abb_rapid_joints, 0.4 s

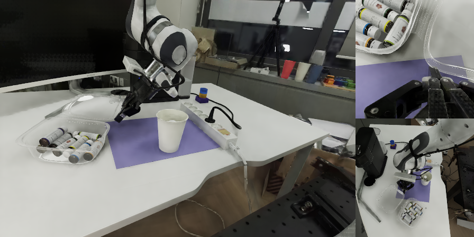R joints 14 41 -12 -111 76 131 41, 597 138 44, 10 63 -77, 99 -16 -1, 0. Camera 44 253 321, 77 -48 -43, -48 -87 11
MoveAbsJ [14.3,40.8,-12.2,-111.3,75.8,131.1,41.2], vmax, fine, tool0;
g_MoveTo 0.0;

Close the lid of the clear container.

MoveAbsJ [15.2,34.5,-13.0,-114.9,72.8,130.7,44.6], vmax, fine, tool0;
g_MoveTo 0.4;
